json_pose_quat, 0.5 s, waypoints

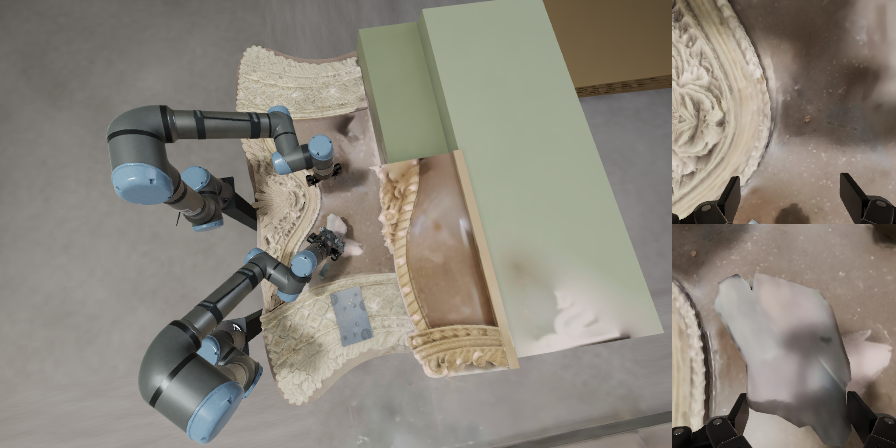R 493 9 84, 30 29 -91, 70 -72 0, 83. L 514 262 147, 0 1 -100, 97 24 0, 83. Camera 496 -124 1191, 3 19 -98, 99 -16 1
{"right": {"position": [0.493, 0.009, 0.084], "rotation": [0.079, -0.905, -0.369, -0.197], "gripper": 0.083}, "left": {"position": [0.514, 0.262, 0.147], "rotation": [0.001, -0.618, -0.786, -0.003], "gripper": 0.083}}

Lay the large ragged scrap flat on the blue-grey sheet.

{"right": {"position": [0.500, -0.180, 0.075], "rotation": [0.024, -0.973, -0.122, -0.193], "gripper": 0.043}, "left": {"position": [0.478, 0.375, 0.214], "gripper": 0.084}}
